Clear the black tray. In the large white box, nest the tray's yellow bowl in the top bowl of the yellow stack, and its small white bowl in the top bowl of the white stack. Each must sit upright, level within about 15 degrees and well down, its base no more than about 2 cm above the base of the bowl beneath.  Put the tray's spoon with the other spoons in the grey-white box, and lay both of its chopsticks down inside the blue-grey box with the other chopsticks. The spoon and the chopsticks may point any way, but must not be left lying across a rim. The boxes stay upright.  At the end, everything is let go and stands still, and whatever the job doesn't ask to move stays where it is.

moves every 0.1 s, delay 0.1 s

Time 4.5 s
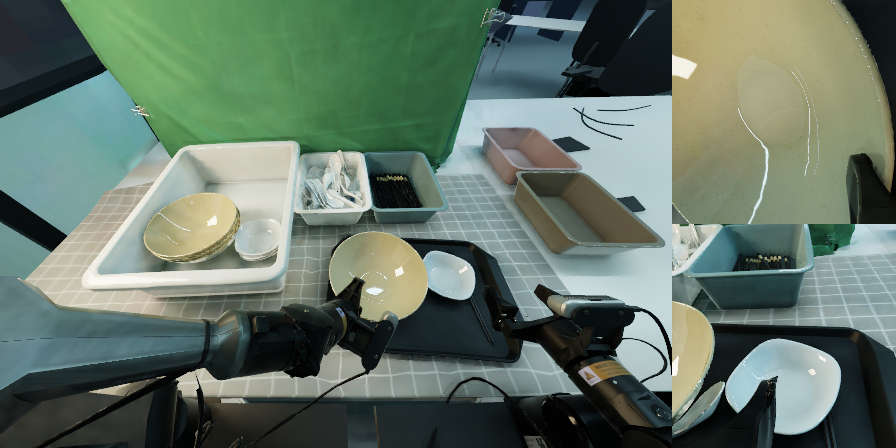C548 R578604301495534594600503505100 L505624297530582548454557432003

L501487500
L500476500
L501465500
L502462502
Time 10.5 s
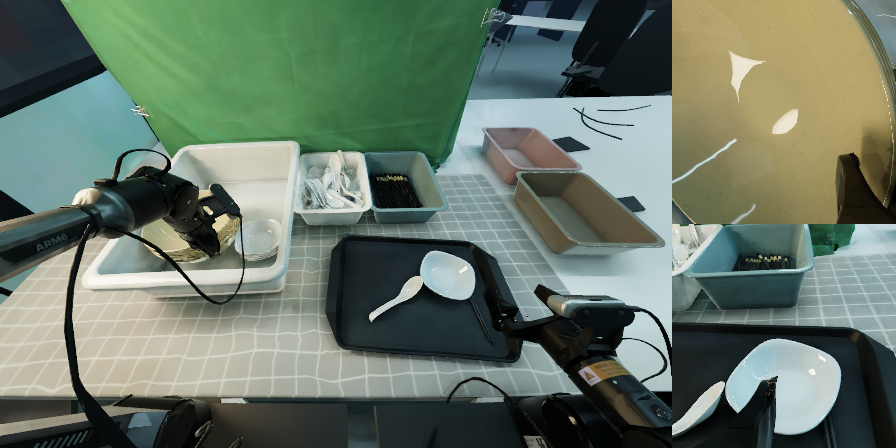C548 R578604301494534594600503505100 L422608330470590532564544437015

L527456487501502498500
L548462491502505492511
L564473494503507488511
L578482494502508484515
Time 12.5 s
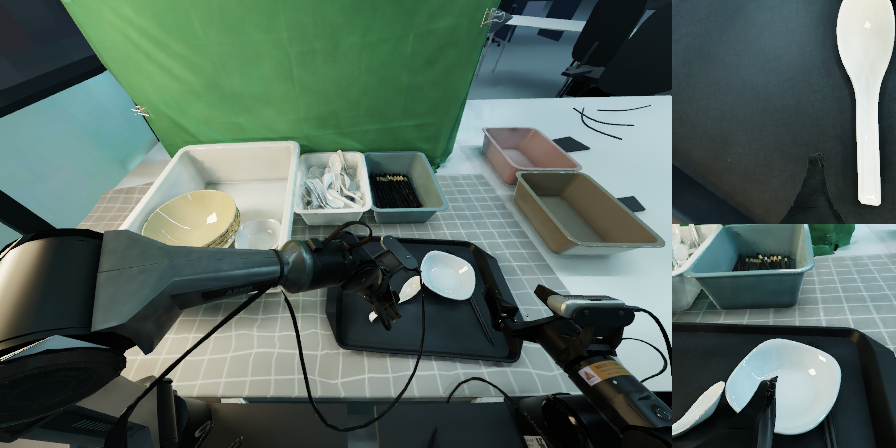C548 R578604301494534594600503505100 L526624301532592522551502414048

L508504493
L504500497
L502499497
L502499497
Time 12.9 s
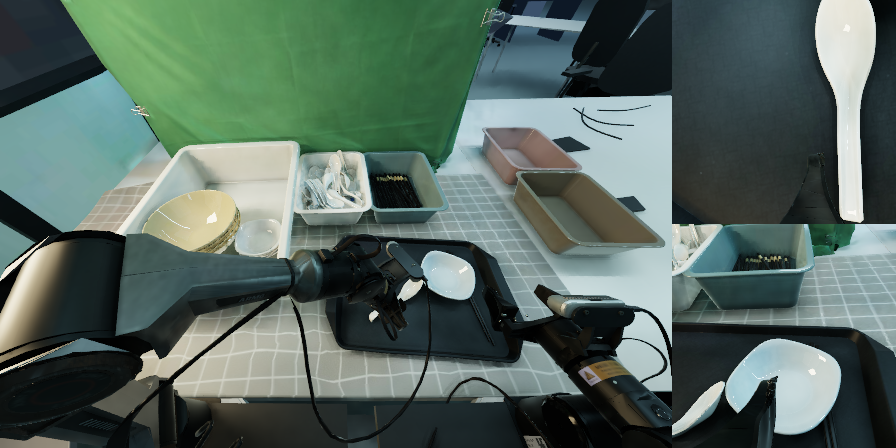C548 R578604301494534594600503505100 L528625300534592522551501414048

L502499497
L501499497
L501499498
hold
hold
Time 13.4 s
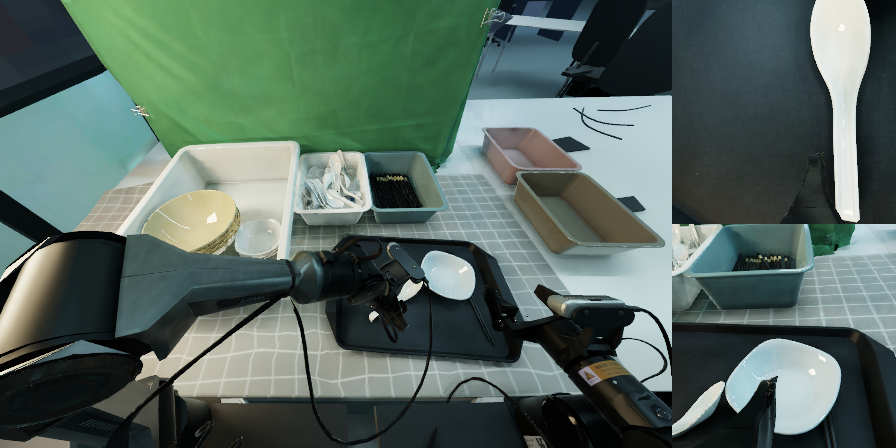C548 R578604301494534594600503505100 L528625299534592521551501414048

hold
L501508501500500500496
L501517501
L501526501
L500530501
L500524501
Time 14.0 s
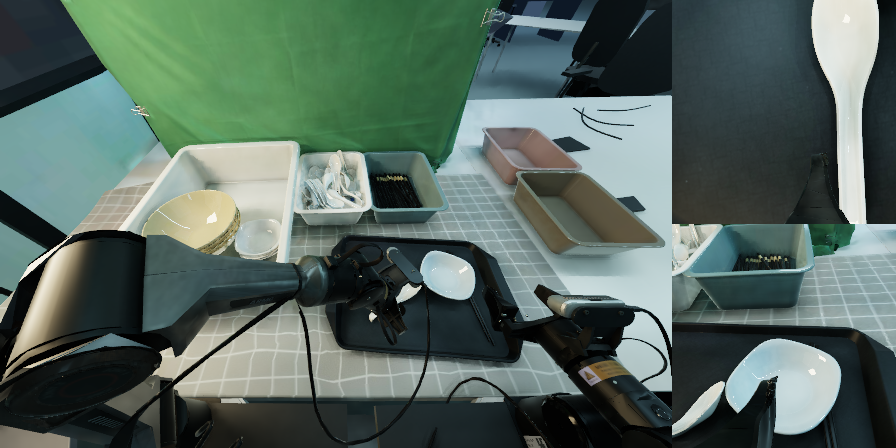C548 R578604301494534594600503505100 L528631299534592521551501414045

L500518501
L500511502500500500460
L500506502500500500460
L499504502500500500469
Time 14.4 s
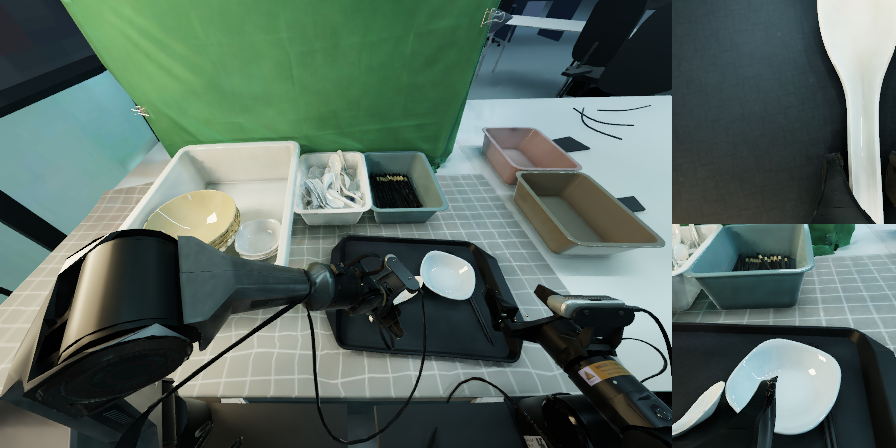C548 R578604301494534594600503505100 L529636299534592521551501414014

L499504501500500501486
L499495501500500501487
L498488501500500501487
L498476501
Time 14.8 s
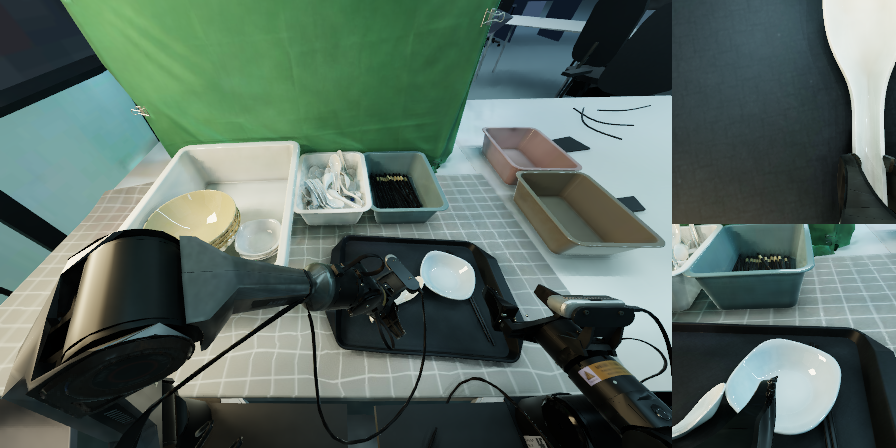C548 R578604301494534594600503505100 L528635299534592521551500414013

L499466501
L500465502
L500470502
L500482501
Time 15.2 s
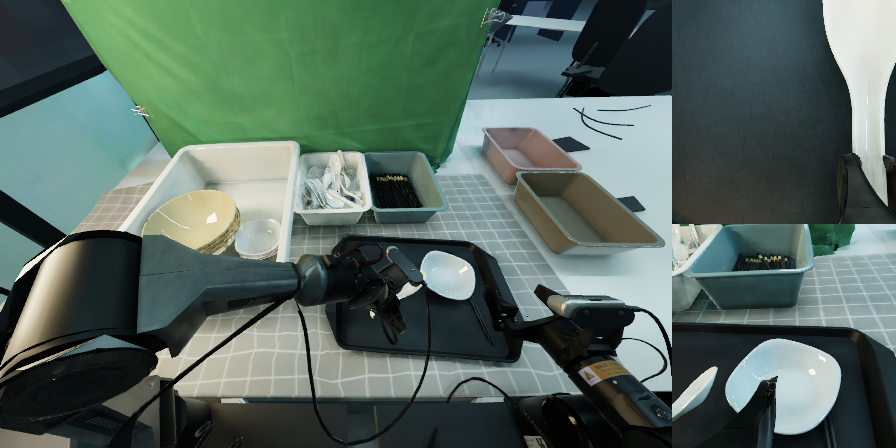C548 R578604301494534594600503505100 L528626299534592521551501414013

L499490501
L500494501
L500494501
L500494501
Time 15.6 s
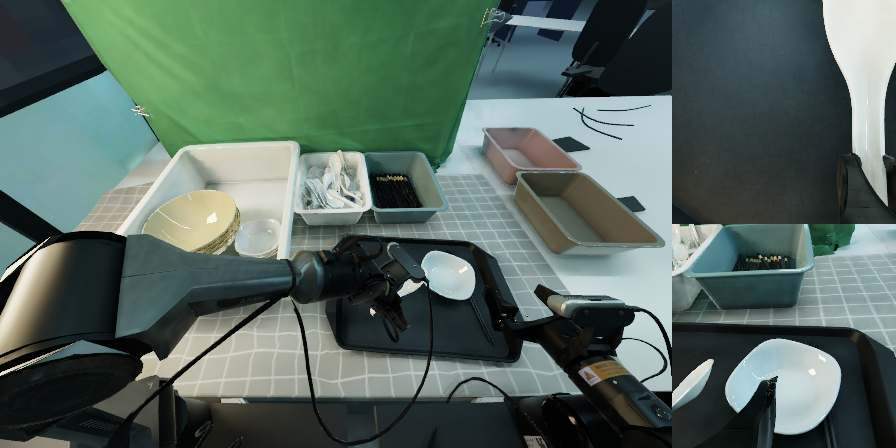C548 R578604301494534594600503505100 L528625299533592521552501414013

L501494501
L501495501
L501497501
hold
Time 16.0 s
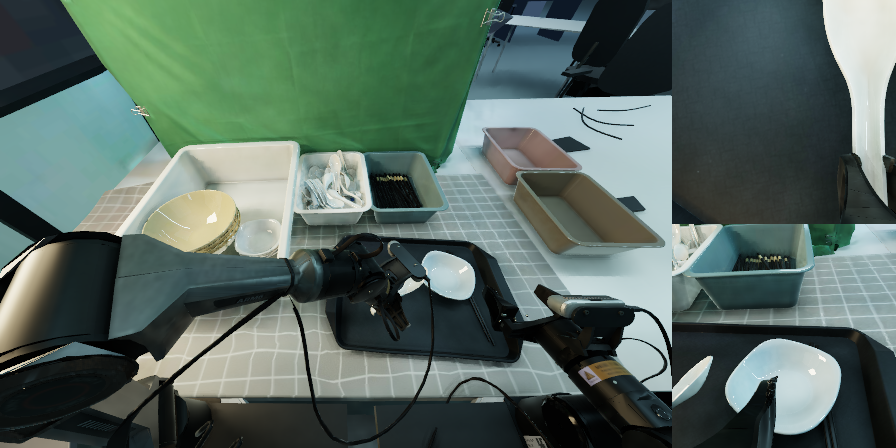C548 R578604301494534594600503505100 L528624300534592521551501414013

hold
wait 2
L497494511500496499490
L494488522501492499490
L487476541502485498490
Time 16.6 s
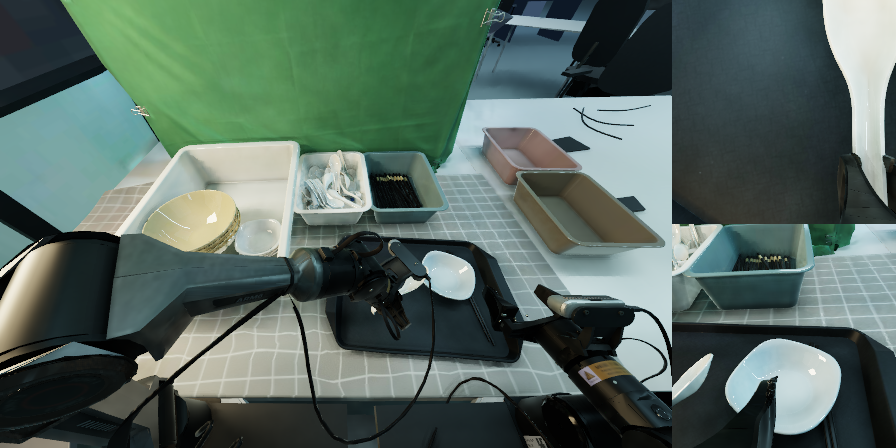C548 R578604301494534594600503505100 L528622302534592522553501415013

L481468556502479498490
L475464569503475498490
L471464574504474498490
L470471578504474498490
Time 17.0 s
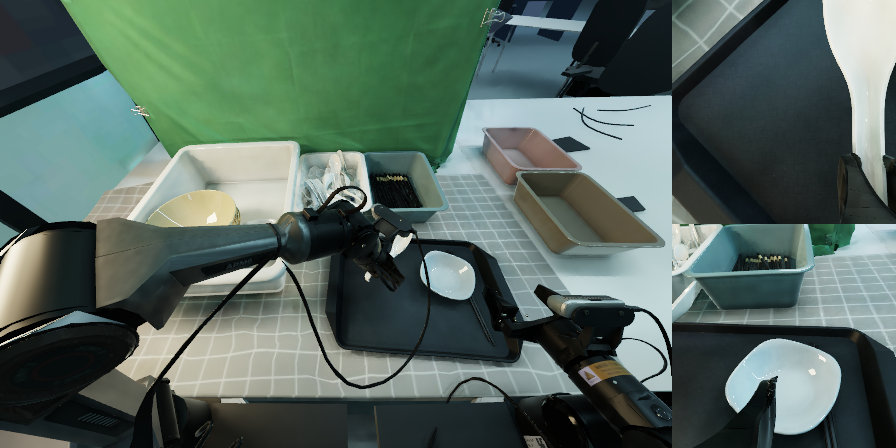C548 R578604301494534594600503505100 L523610322531589533572501431013

L470478579504474498490
L470489581503476499490
L471496582504477499490
L468502582504479498490
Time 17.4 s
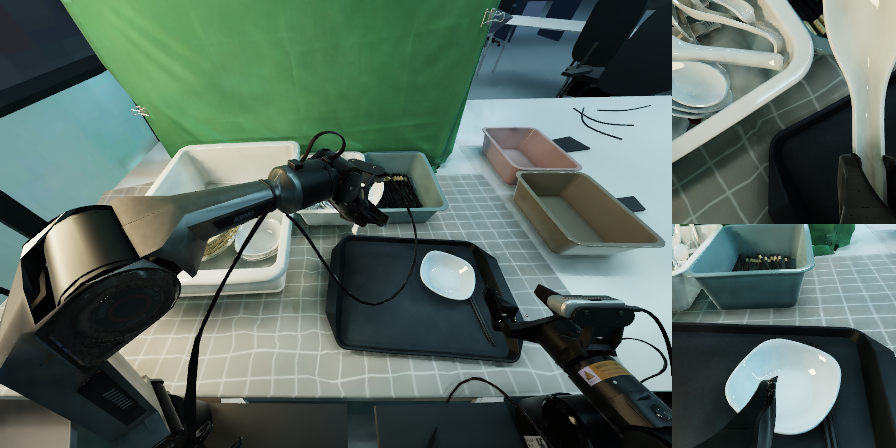C548 R578604301494534594600503505100 L514602350523586545588501453013

L466507581504480498490
L468519574502482499490
L472529567500484501490
L482533547497489502490
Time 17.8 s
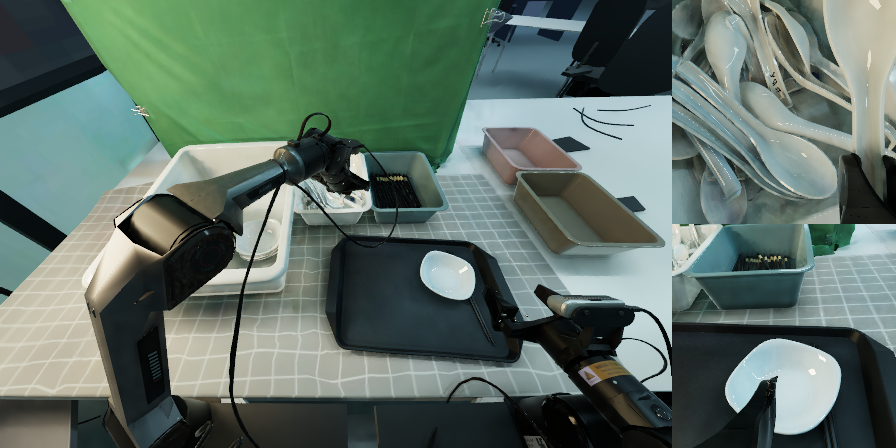C548 R578604301494534594600503505100 L505606376515584552596500473013

L489533531496493502490
L494522515497496502517
L497512507498498501517
L499506503499499500514
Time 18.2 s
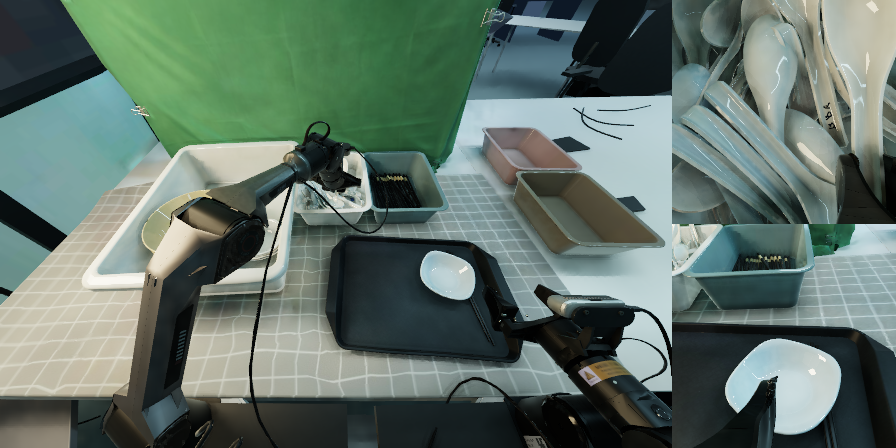C548 R578604301494534594600503505100 L502613384511586550598501478027

L499504501
L500505500
L499505500
L499505500
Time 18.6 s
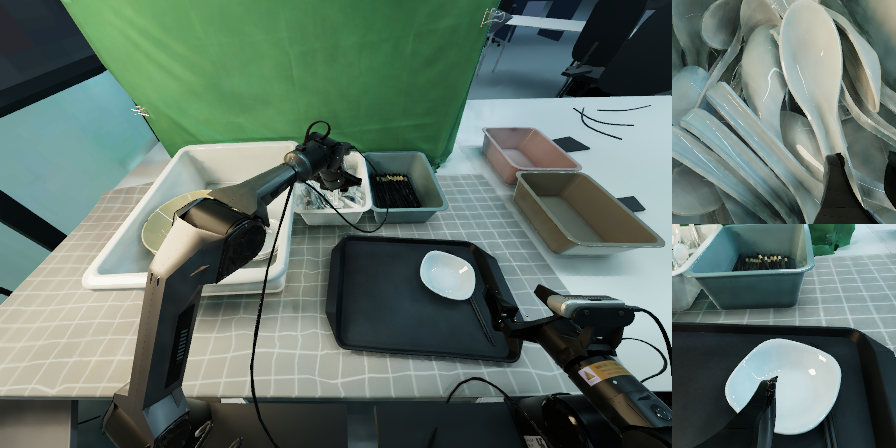C548 R578604301494534594600503505100 L502613384511586550598501478029

L500504500
L500503500
hold
hold
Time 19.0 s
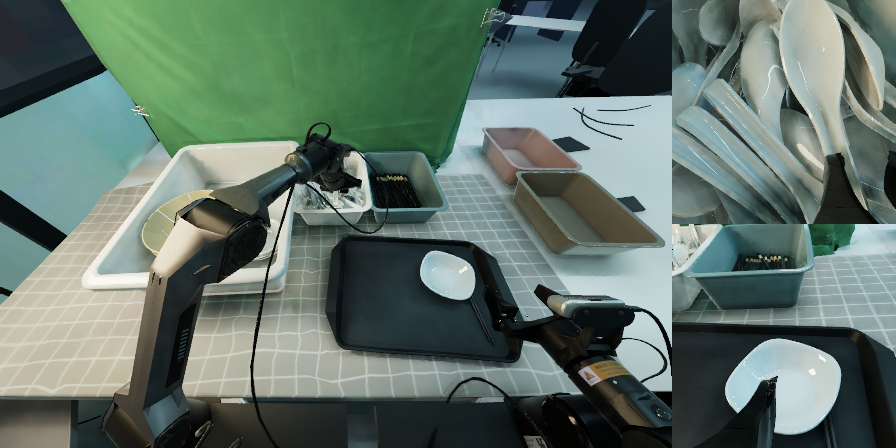C548 R578604301494534594600503505100 L502614384510586550598501478029

hold
R505500500500503500493 L500489496
R511500500500506500493 L499478493
R520499500500512500480 L504465485502504503500
R528499499500517500483 L510455478504509506500
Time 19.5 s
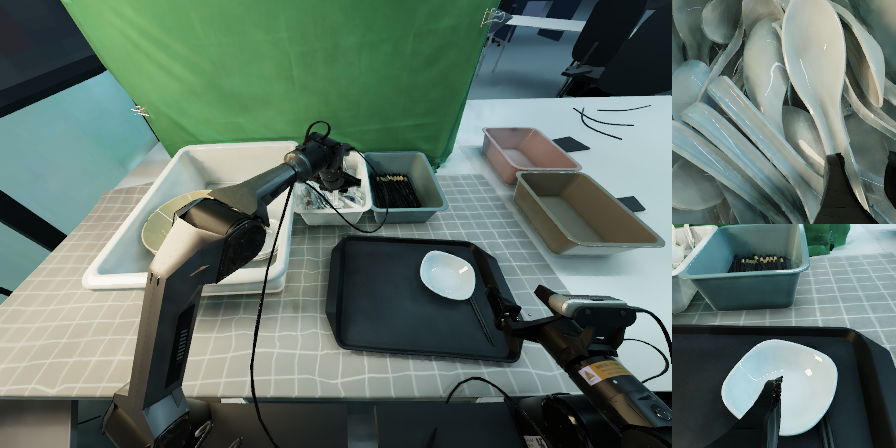C548 R580604301499534594600504500087 L501611382510587549598501479029

R534499496501520499474 L522462473508519512500
R537499494500522498481 L529474471510526517500
R535499493500521498476 L534488467512532521505
R533499491500520498484 L537495465513534522505
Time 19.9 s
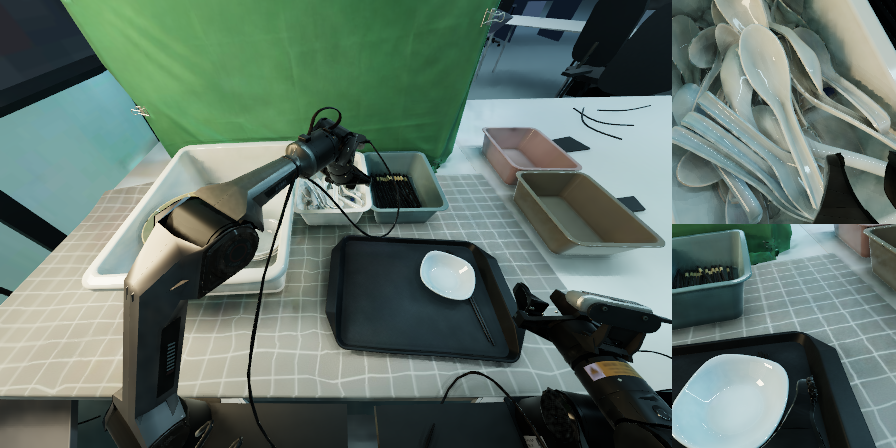C548 R592604300522533592597503476055 L509603373510584553589517457031

R524499492500515499486 L542497460513535522505
R517499494500511499493 L546498457514536522500
R509500497500506499500 L549503449513536522500
R504500498 L552507444513535521500
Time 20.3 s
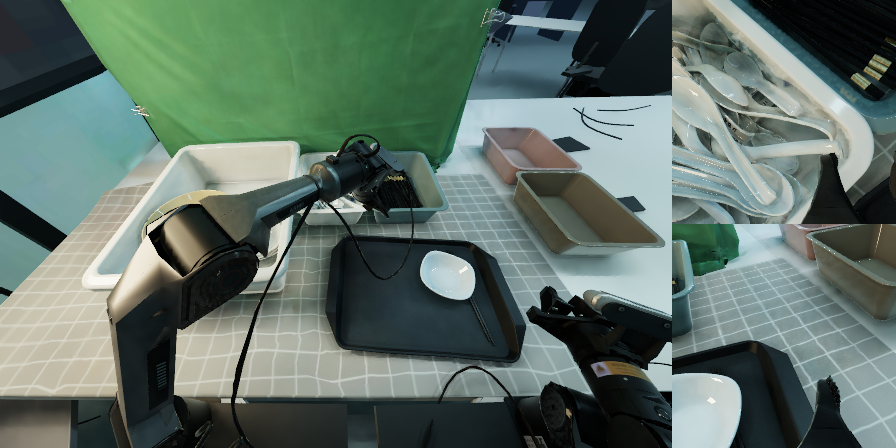C548 R600603299535533588592502462042 L522605358512580559559542431036

L551512439512533519500
L550514436511531518500
L546516434511528516500
L543517432510527515500
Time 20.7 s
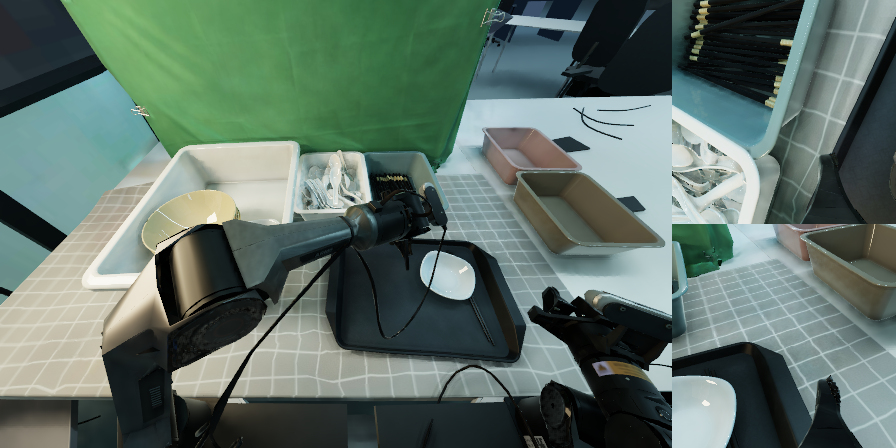C548 R600603299536533587592502461042 L538611337517577562522558422036

L540519430511526514500
L537521428511526514500
L532520430511525512500
L527518433511524511500
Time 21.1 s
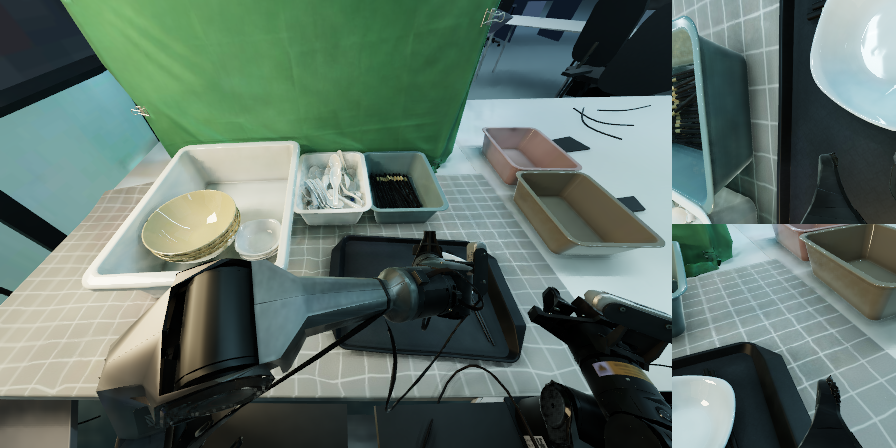C548 R600603298536532587592502461042 L550617314524573564489567427036

L519514449509518508500
L513510462507514506500
L506505480504508503500
L502502492502503502500
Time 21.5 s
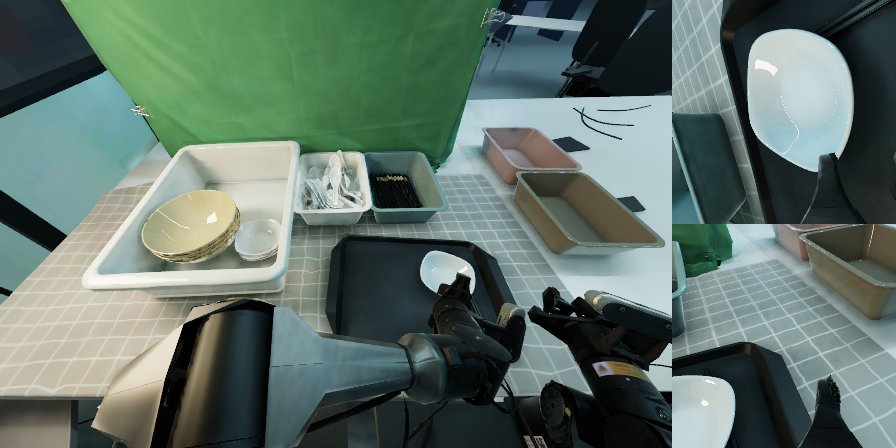C548 R600603298536532587592502461042 L555621299530570564471571436036

L500501498
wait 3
L504508507501501500493
L507515513501501500493
L512524521501501499490
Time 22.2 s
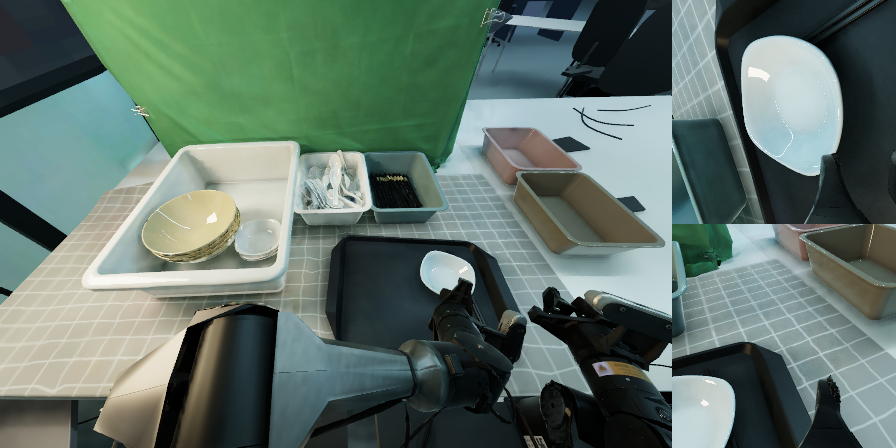C548 R600603298536532587592502461042 L555624300530570565469571437030

L516528528501501499494
L515524527
L513518522
L508508513500500498489
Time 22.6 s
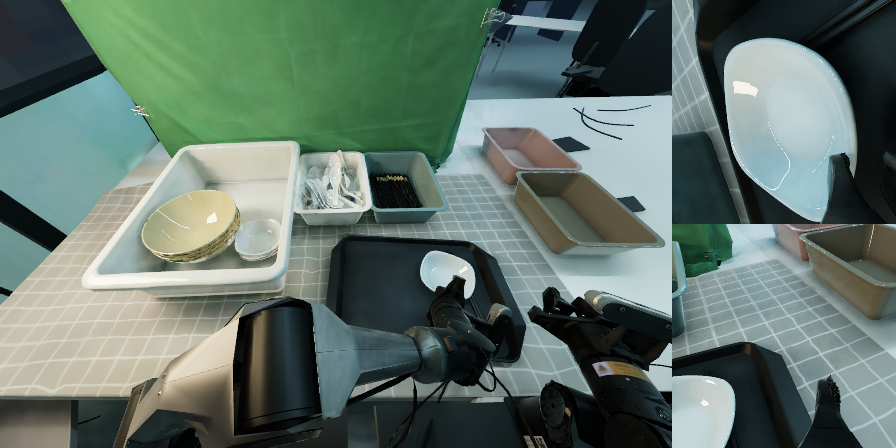C548 R600603298536532587592502461042 L558634308530570565469571437024

L506501506500500498489
L504497502500500498480
L503496501500500498485
L502490500500500499495
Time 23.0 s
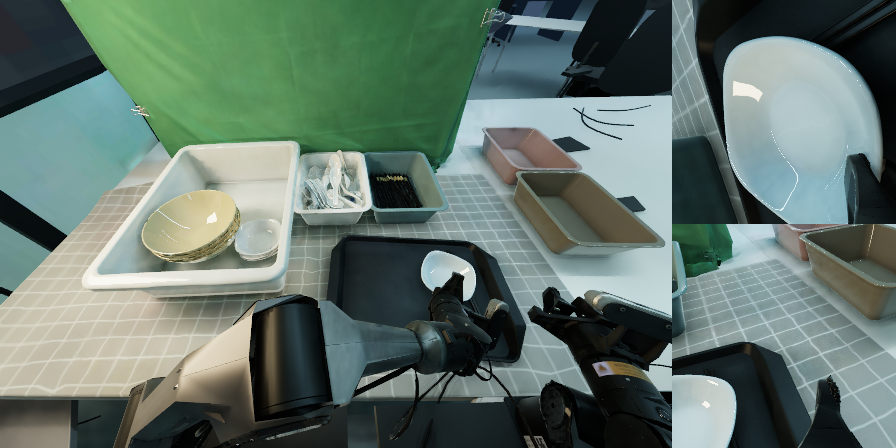C548 R600603298536532587592502461042 L560633310531569565470572438004

L499487499
L499476499
L499465499
L499462501
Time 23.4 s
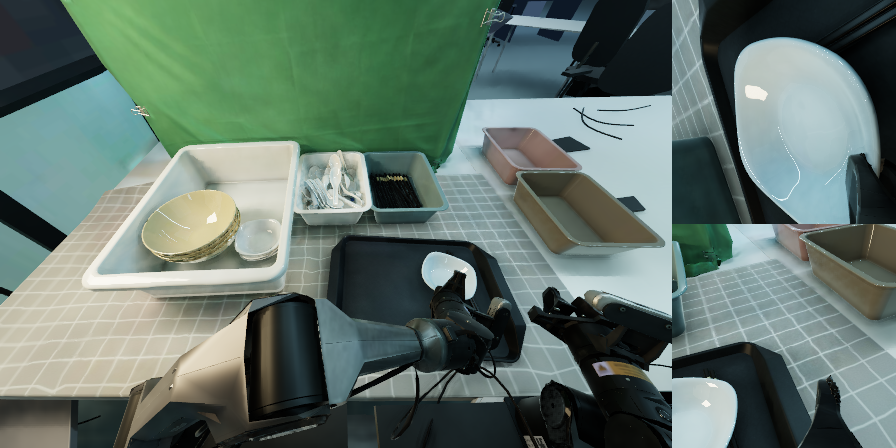C548 R600603298536532587592502461042 L560631309530571564469571437004

L500463502
L500473502
L500482501
L500487501
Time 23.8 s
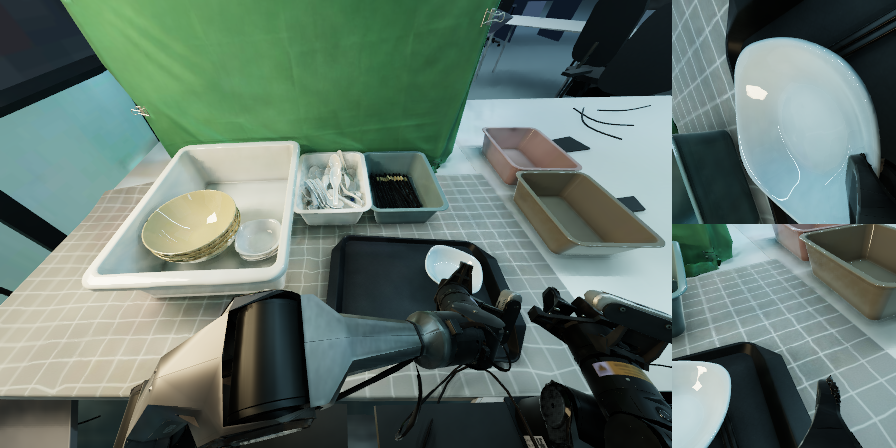C548 R600603298536532587592502461042 L560624309530571564469571437004

L500488501
L501488501
L501488501
L501489501
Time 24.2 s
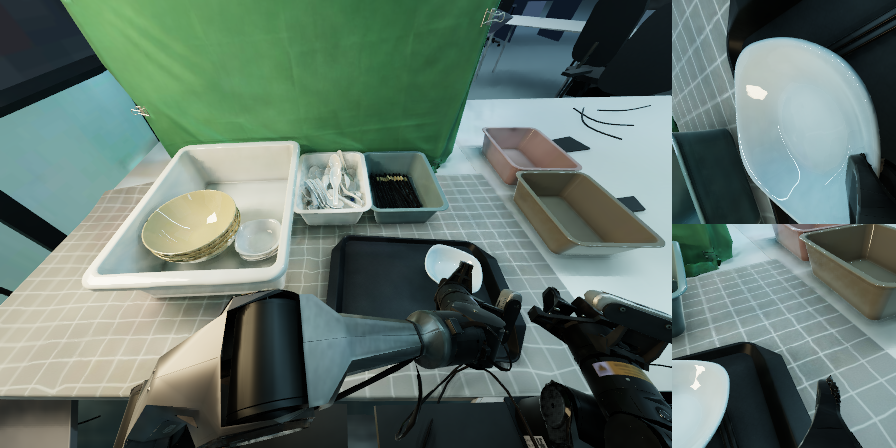C548 R600603298536532587592502461042 L560623309530570564469571437004

L501493500
L501496500
hold
hold
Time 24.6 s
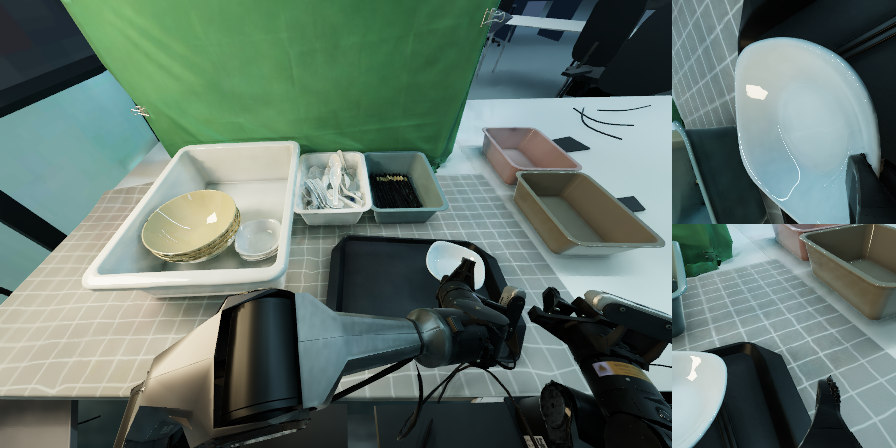C548 R600603298536532587592502461042 L560621309531570565470572437004

hold
hold
L493493505501499500497
L485485510501498500497
L469472520501495500497
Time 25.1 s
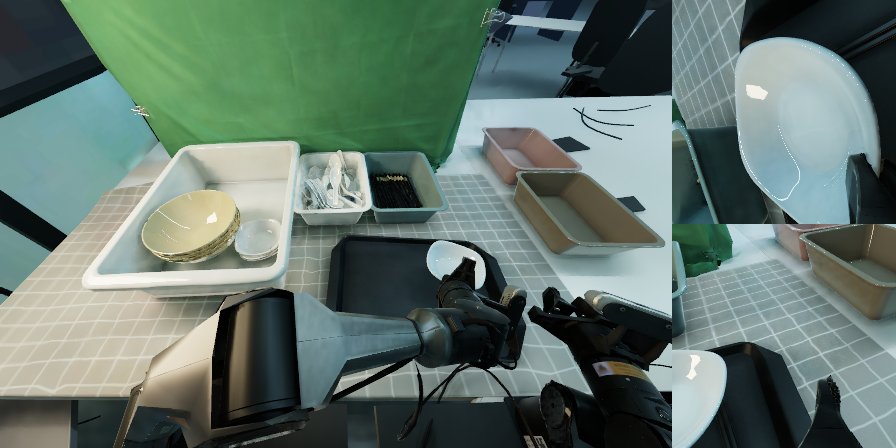C548 R600603298536532587592502461042 L559619309531569565471572437004

L456464528502492500497
L442459533502489500497
L436458533502488501497
L431461530501489501497
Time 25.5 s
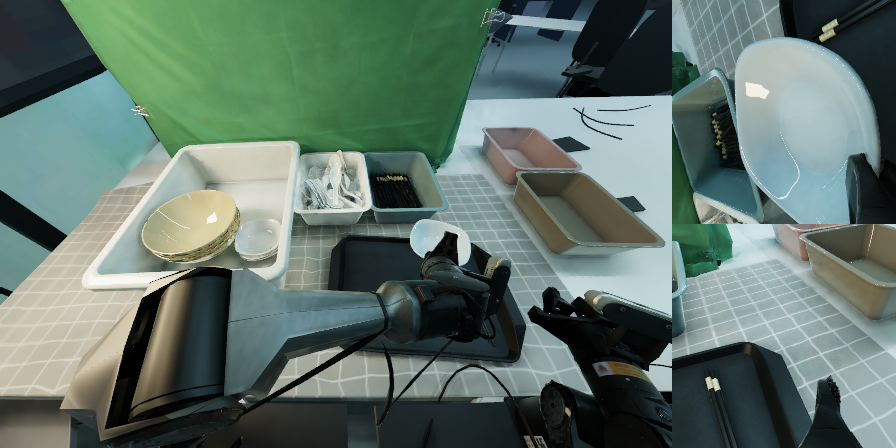C548 R600603298536532587592502461042 L544604318526567570478574437004

L428464527501489502497
L424472524499488502497
L422478523497488503497
L418488522494488504497
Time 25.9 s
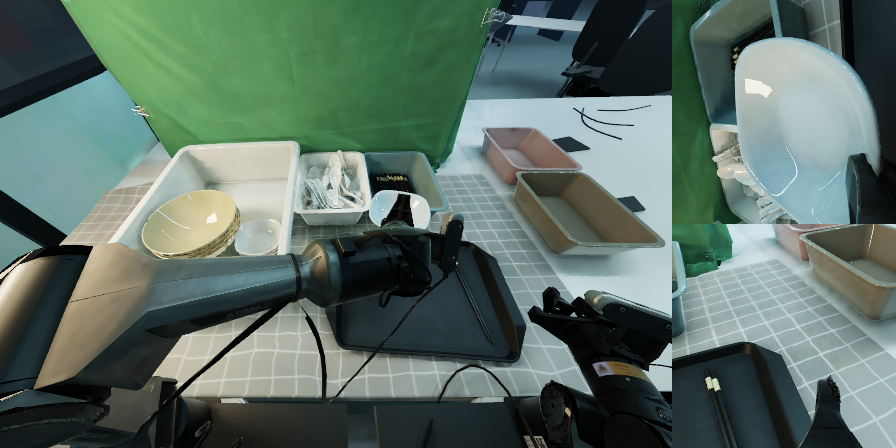C548 R600603298536532587592502461042 L521591326517567573487575435004

L417495521492489504497
L416503518488490503497
L416509516486490501497
L418512514484492497497
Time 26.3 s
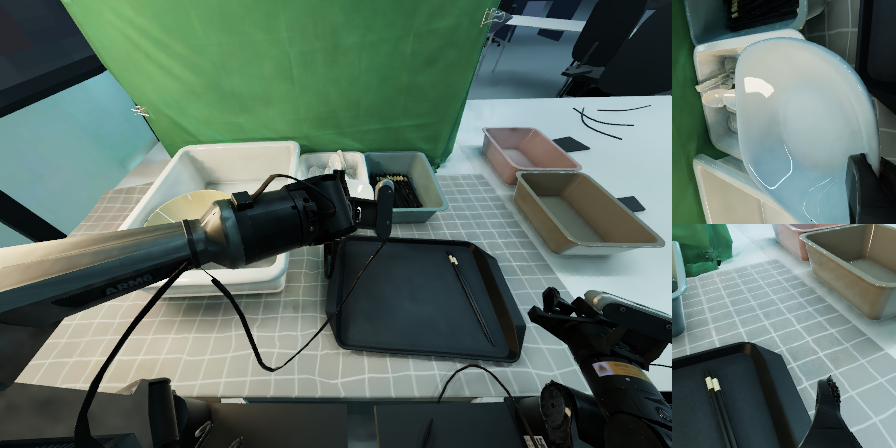C548 R600603298536532587592502461042 L492588332505575566495566425004

L421513513484493493497
L427507515489494488497
L433502516494495485497
L440500518499493481497
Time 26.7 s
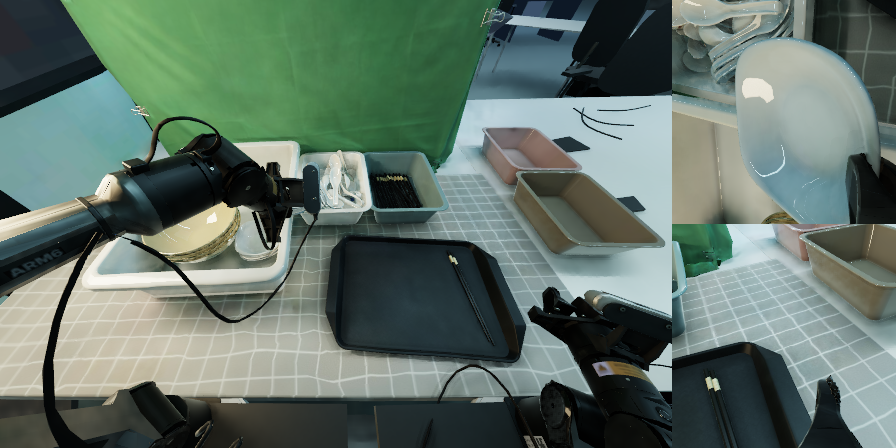C548 R600603298536532587592502461042 L466589336507584554509554416004

L444500519502490479497
L462515517499485478497
L478529515495482478497
L493543510492484481497
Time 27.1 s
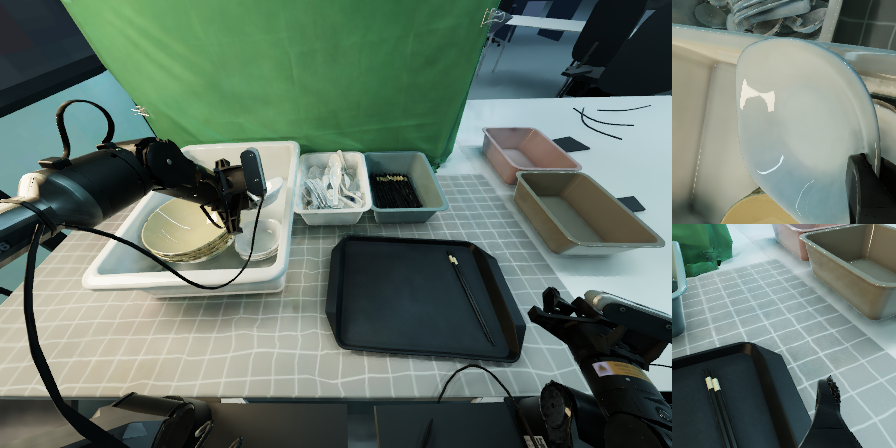C548 R600603298536532587592502461042 L452591340518581555533548418004

L499552506490487485497
L497552502493493493497
L494549499496497500497
L492537497499502507497
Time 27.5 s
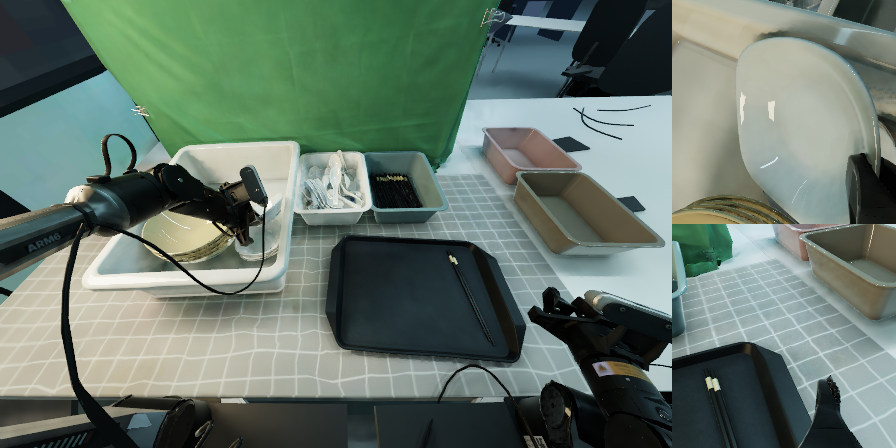C548 R600603298536532587592502461042 L452608339523584549543536417004

L492527496500504511497
L492519495500505513497
L493517493499506515497
L493516493499506513497
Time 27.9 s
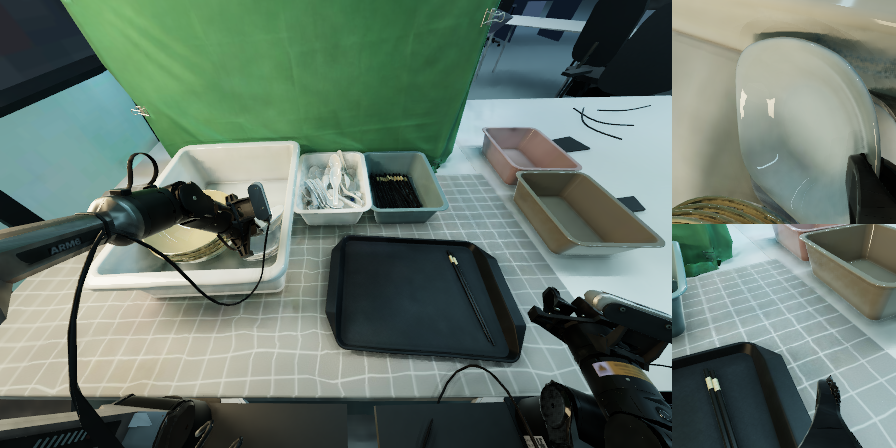C548 R600603298536532587592502461042 L450612338515587547533541415004

L494515494500505512497
L496511497500503507523
L497508499500500504523
L498506500500499501516
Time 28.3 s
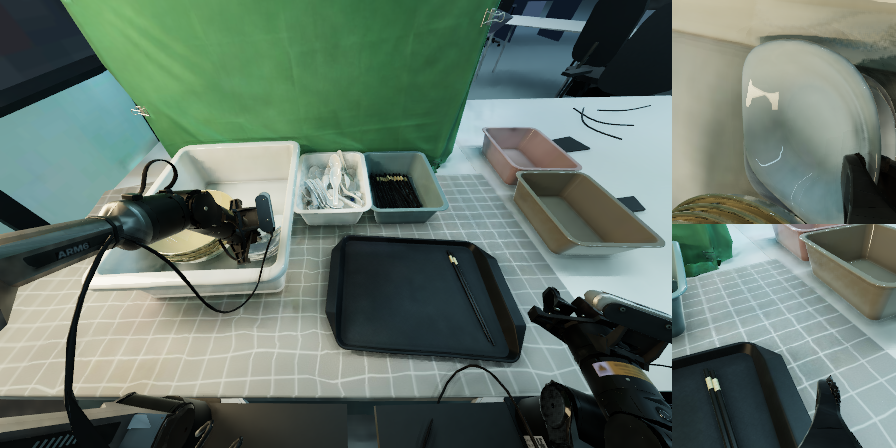C548 R600603298536532587592502461042 L449614336509588546524543413023

L499506500
L499506500
L499506500
L499506499
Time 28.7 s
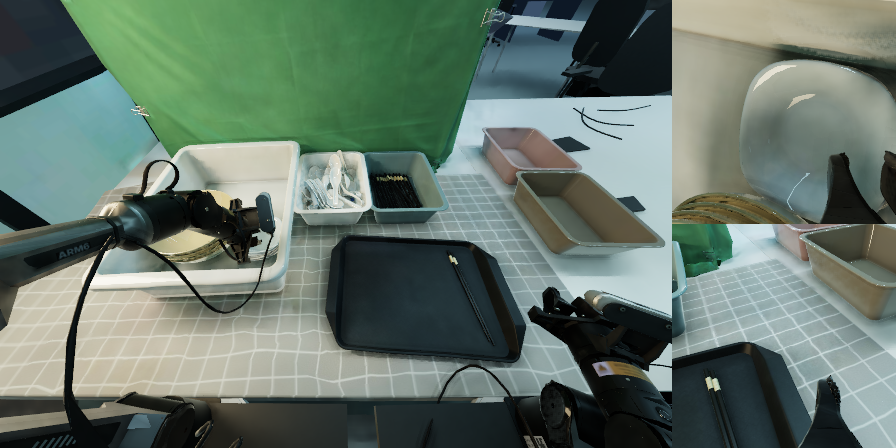C548 R600603298536532587592502461042 L448614336509588547525544414025

L499505499
L499504499
L500503499
L500502500
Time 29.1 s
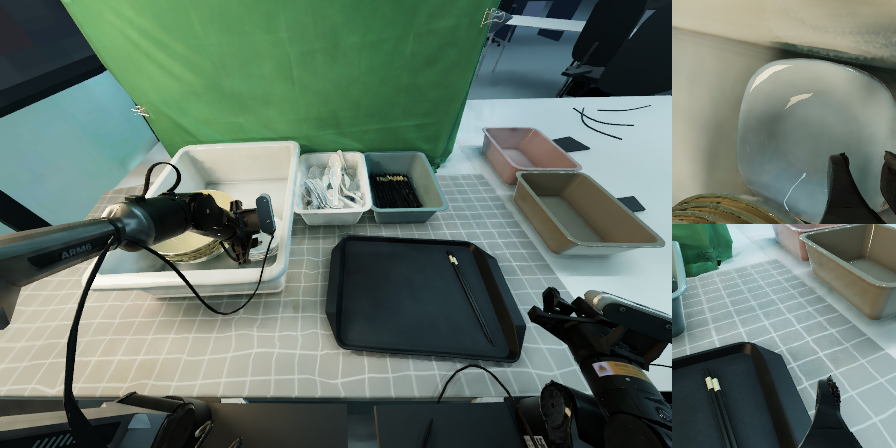C548 R600603298536532587592502461042 L448615336509588547525543413025

hold
hold
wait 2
R497501503495497502500 L500490500
R493502506490494504500 L500480500
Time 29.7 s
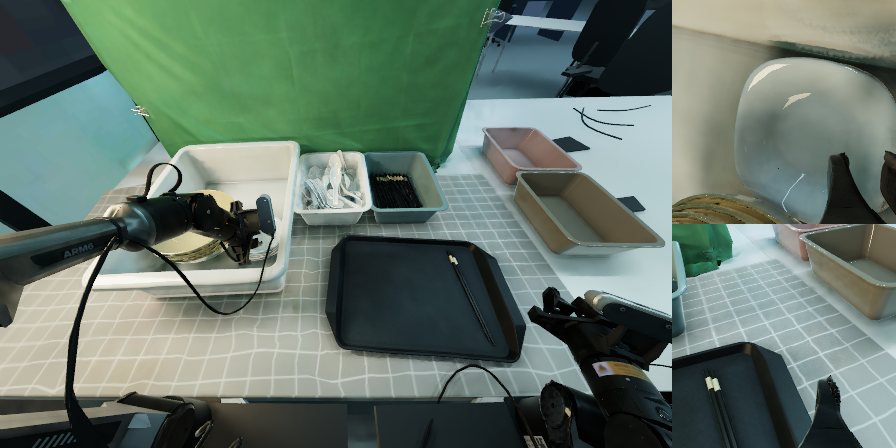C548 R600604298536533587592502461042 L448616336508588546525543413025

R486505513481490506500 L500461497501500500500
R482505518475486507500 L500445495502500500500
R477510524469483506500 L500443488505500500517
R474515528466481506500 L500448482507500500517
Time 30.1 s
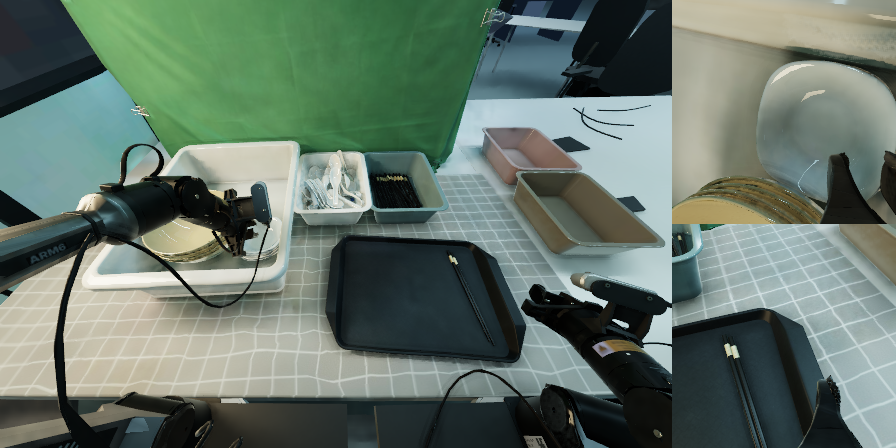C548 R594607302521558579596502473042 L448602335508587549525545415033

R470524531465481505500 L500458479509500500522
R468531532465480503500 L500463479509500500514
R466537529467482502500 L500473483507500500512
R468540525468483500500 L500482485504500500506
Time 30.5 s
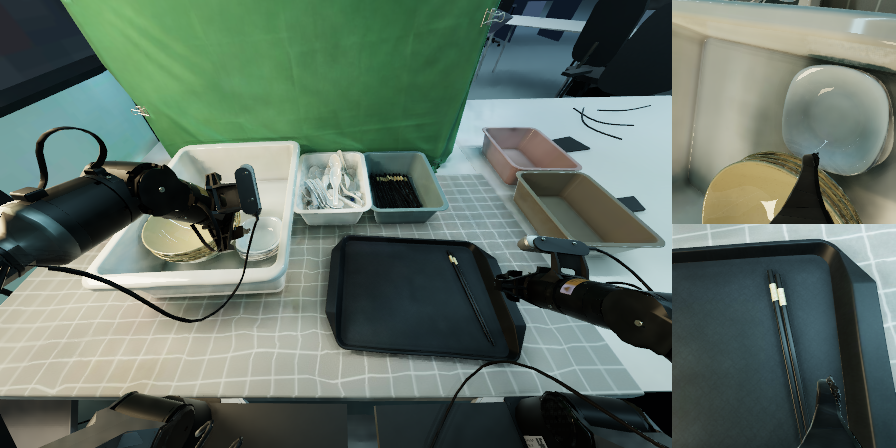C548 R583617310502585552600501495042 L448590330508581558525555420056

R474535518475486499500 L499490490
R480528512481489498500 L499495493
R488516506490493498500 L499498495
R494507504495496499500 L500499496
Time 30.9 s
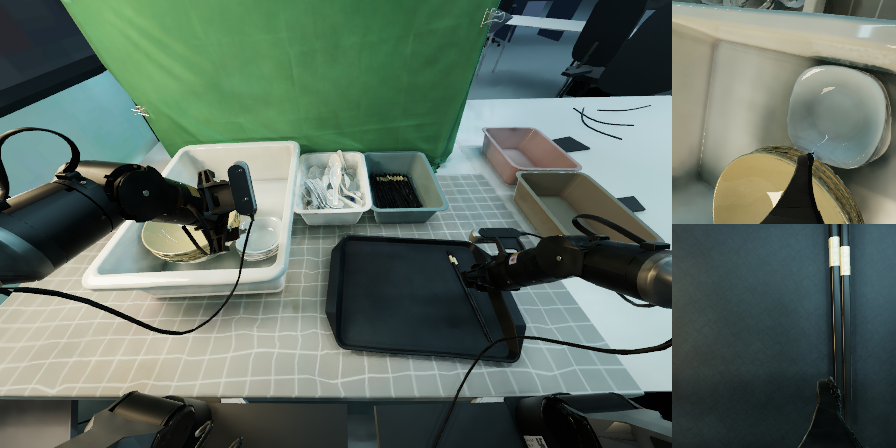C548 R576627313498596529600500507042 L448588329508580559525556421059

R499502502 L500499496
R500501502 L500499496
L499499496
R499501502 L500499498
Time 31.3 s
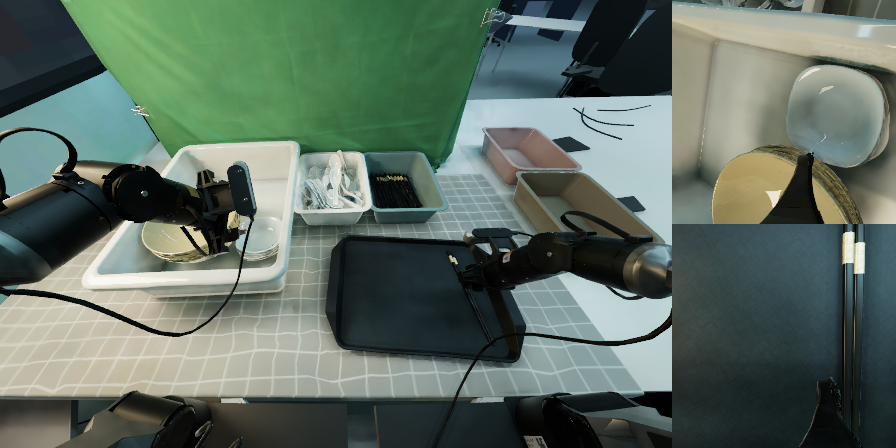C548 R576628313498596528600500508042 L448587328508580559525556421059

L500500499
hold
hold
hold
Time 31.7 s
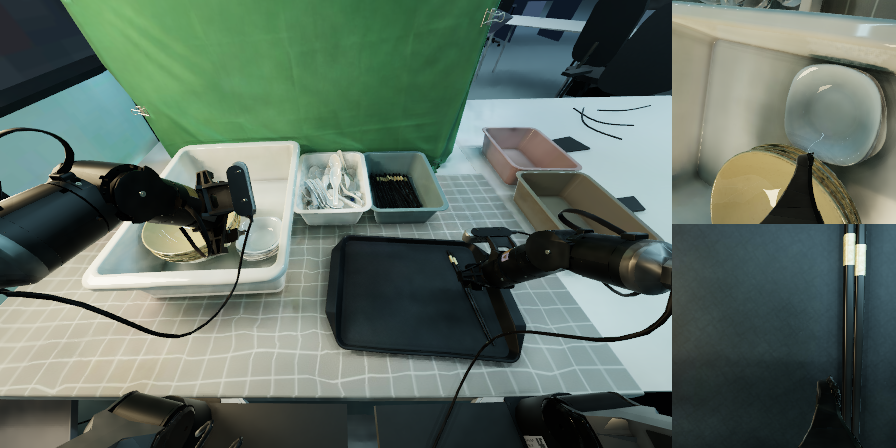C548 R576628313498596528600500508042 L448587328508580559525556421059

hold
R500508498500500499495
R500516496500500499495
R501524494
R501530492
R501526494
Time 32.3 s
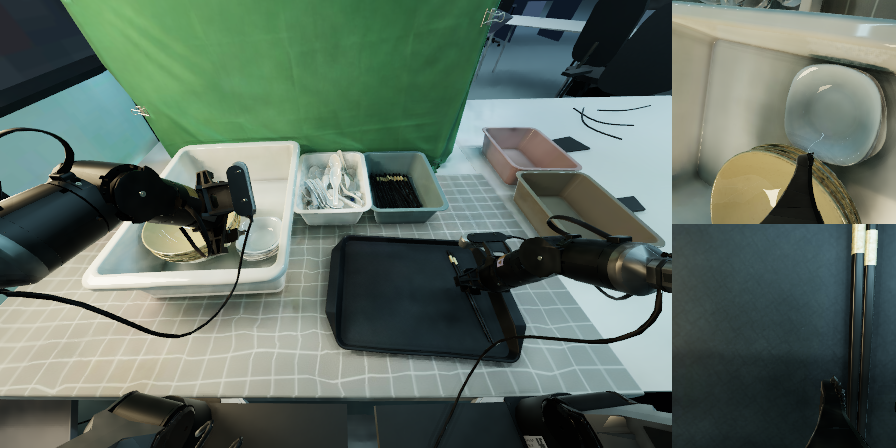C548 R576634311499596527600499510038 L448587328508580559525556421059

R501519497
R500511499502501501463
R500506499502501501463
R500504498501501501477
